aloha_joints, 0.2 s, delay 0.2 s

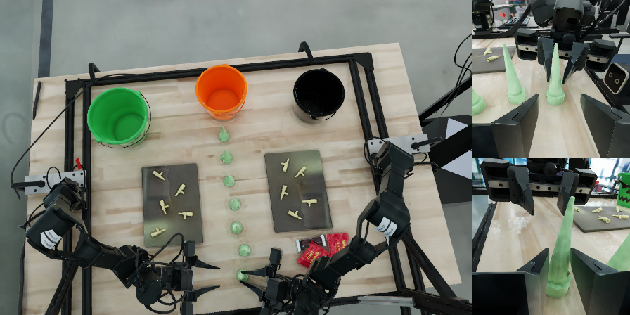R joints 49 139 73 38 64 20, -270 -9 45, 31 93 -19, 95 -30 10, 19. L joints -46 121 43 59 -38 -12, -260 68 66, -12 -96 -27, -99 12 0, 40. Camera -194 -6 1035, 25 -2 -97, -11 -99 -1
[-0.811, 2.114, 0.746, 1.025, -0.671, -0.215, 0.50, 0.857, 2.428, 1.274, 0.661, 1.119, 0.349, 0.24]

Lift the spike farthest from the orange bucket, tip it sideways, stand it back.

[-0.798, 2.165, 0.801, 1.026, -0.684, -0.222, 0.50, 0.863, 2.423, 1.267, 0.656, 1.125, 0.356, 0.50]
